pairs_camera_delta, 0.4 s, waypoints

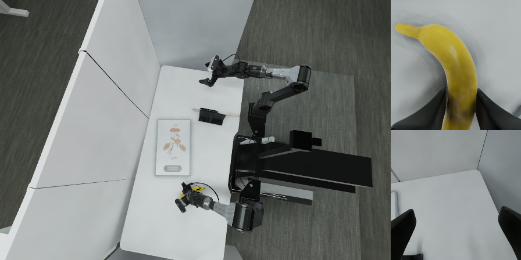R 49 -310 980, -77 -13 62, 33 -92 22, 98. L -43 373 1056, -18 23 96, -57 -82 9, 34. Camera 1142, 0 -23 -97

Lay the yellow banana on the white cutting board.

R: grip=+1 | L: position x=-53 y=-101 z=-26 rotation rx=+0.8 ry=+1.9 rz=+17.8 grip=-34
